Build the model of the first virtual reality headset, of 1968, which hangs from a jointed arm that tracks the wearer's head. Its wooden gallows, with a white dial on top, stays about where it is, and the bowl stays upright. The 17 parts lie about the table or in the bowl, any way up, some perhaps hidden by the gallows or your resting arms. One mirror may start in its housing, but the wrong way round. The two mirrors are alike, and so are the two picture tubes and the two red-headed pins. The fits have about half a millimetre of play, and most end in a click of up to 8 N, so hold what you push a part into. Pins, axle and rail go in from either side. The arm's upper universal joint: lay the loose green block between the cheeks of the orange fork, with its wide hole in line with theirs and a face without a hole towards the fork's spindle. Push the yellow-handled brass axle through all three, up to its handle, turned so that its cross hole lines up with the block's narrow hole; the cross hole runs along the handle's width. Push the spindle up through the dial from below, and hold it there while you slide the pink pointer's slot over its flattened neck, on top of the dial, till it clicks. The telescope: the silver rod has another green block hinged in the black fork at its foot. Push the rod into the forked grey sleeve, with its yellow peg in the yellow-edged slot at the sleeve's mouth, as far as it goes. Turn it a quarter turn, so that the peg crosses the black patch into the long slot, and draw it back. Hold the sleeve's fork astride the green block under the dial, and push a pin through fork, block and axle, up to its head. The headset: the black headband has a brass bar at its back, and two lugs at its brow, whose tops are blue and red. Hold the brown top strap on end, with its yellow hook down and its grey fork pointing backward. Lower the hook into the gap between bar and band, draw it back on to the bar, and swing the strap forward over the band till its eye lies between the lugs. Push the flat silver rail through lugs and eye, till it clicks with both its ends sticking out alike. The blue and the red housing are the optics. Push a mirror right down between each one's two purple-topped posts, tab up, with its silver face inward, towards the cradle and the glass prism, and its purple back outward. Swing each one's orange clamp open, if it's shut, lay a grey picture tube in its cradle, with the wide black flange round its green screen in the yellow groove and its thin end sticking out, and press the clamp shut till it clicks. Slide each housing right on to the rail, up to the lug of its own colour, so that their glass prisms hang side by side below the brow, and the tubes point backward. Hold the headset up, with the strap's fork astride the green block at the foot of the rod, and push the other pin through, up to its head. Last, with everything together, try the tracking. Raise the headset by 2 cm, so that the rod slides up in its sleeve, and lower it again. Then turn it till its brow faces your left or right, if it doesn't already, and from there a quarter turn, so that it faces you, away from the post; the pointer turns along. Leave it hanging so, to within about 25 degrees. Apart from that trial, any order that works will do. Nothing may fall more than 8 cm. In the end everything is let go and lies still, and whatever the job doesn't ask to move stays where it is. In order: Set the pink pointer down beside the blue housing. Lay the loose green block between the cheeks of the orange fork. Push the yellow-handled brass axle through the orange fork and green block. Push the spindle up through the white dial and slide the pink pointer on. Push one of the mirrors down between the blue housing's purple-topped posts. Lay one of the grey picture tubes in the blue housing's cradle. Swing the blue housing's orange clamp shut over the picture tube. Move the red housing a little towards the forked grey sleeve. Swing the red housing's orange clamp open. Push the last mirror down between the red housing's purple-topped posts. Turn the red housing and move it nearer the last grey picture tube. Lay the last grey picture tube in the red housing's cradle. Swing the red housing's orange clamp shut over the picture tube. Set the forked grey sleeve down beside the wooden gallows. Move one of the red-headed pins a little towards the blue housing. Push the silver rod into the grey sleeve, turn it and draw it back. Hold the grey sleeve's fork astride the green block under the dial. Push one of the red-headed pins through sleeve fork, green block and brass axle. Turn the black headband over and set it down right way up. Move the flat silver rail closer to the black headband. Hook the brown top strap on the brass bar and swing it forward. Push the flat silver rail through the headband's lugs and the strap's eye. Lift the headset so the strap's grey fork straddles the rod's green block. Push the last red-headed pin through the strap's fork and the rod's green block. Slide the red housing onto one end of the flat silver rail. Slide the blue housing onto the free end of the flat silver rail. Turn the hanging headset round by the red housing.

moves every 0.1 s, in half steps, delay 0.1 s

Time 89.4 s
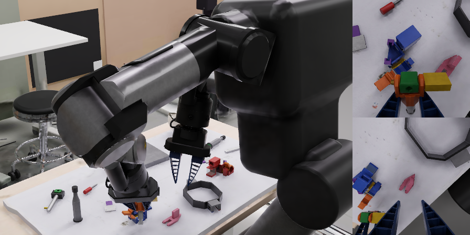C523 R504670527484597481597511477030e551580592 L476680513508585552600492498022e468580425

R500514498494518499500 L476498483498492516490
R499514496492518499500 L476498483498492516490
R498510498494512499500 L483498490501494510490
R498508498496512499500 L485496490503494510490
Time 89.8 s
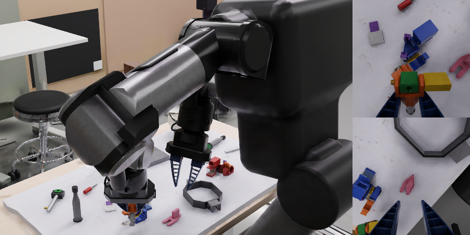C523 R504673526483596479593509466030e553583592 L472680510496586551600502504022e472582420

R496510498494516501500 L477494491504492515490
R499512496492518501500 L475494487504492517490
R500512498492518499500 L475494487502492516490e529510480
R499508496494512499500 L485496490501494510490
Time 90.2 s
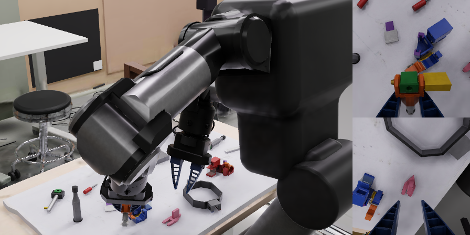C523 R503675526480595477589508456030e555585593 L467679508485584553599512508022e477583417

R496508498494512499500 L485494494505496511490
R496510498494516499500e508510501 L477490493508496515490
R498514498492520499500 L475488491510496517490
R500516498494518499500 L477490491508496515490e568526472
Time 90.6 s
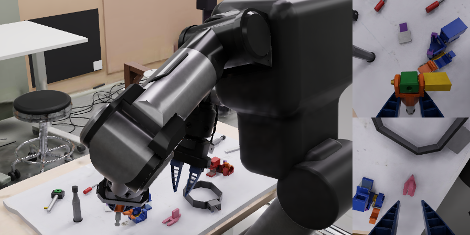C523 R503677525478594475583505445030e557588593 L462676507474578557597523513022e484586413

R500518498492520499500 L479488493512498516490e576530471
R499516496490522499500 L474484495516496514490
R499516496490522499500 L473486490516498516490
R498510498494514499500 L483492492511500511490e550516488
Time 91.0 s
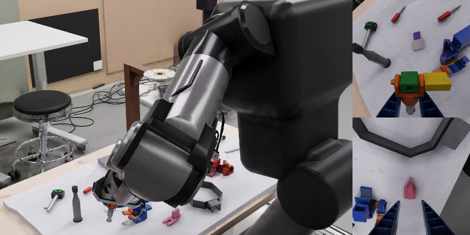C523 R502681525475593473574501433030e560592592 L458673508466568565593532516022e496590409

R500504500498506500500 L487490494513504510490
L483480504523506511490
L484486498519506510490
L492486501519512507490
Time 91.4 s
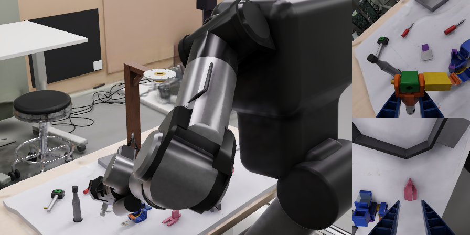C523 R503681525474593473573500431030e561593592 L455669508464556575592536517022e501591407

L497480508526520505490
L503482508526526499490
L509486511523528495490e421472516
L513490512519530492490e404466528
